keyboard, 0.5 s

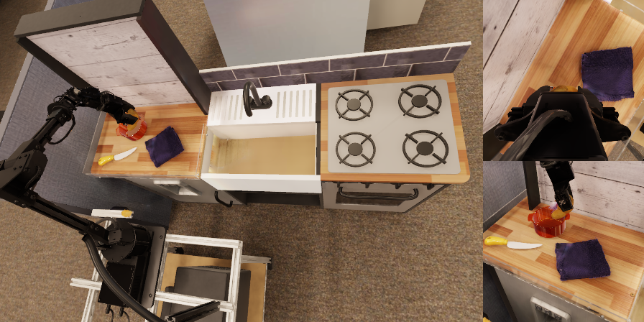R -509 601 406, 30 94 15, 41 2 -91, 34. Camera 700, -26 90 34, 96 28 0

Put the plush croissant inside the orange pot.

> a22 f1 w5 i2 q8 l3 x34
